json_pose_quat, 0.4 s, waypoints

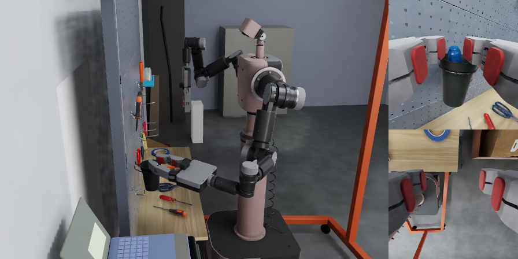R 341 -420 277, 1 0 -100, 0 -100 0, 105. L 547 425 304, 82 -57 7, -58 -81 7, 37. Camera 524 1838 958, -10 -93 -34, -99 10 0
{"right": {"position": [0.341, -0.420, 0.277], "rotation": [0.001, -1.000, 0.002, -0.005], "gripper": 0.105}, "left": {"position": [0.547, 0.425, 0.304], "rotation": [0.244, 0.655, -0.183, 0.691], "gripper": 0.037}}

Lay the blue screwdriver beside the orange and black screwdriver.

{"right": {"gripper": 0.106}, "left": {"position": [0.554, 0.418, 0.303], "rotation": [0.247, 0.654, -0.180, 0.692], "gripper": 0.021}}
